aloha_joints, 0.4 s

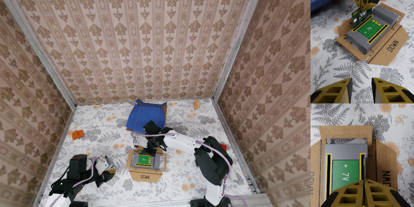R joints 41 105 72 -32 -18 -35, 284 8 90, 8 49 -87, 98 -18 0, 1. L joints -9 40 21 -31 37 35, 183 177 118, 42 -67 -61, -85 -53 0, 26. Camera -89 -35 896, 67 -4 -74, -7 -100 -1
[-0.156, 0.692, 0.361, -0.539, 0.638, 0.617, 0.27, 0.716, 1.834, 1.251, -0.561, -0.320, -0.610, 0.01]

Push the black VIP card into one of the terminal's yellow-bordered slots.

[-0.156, 0.692, 0.361, -0.539, 0.638, 0.617, 0.28, 0.716, 1.843, 1.235, -0.537, -0.319, -0.609, 0.00]
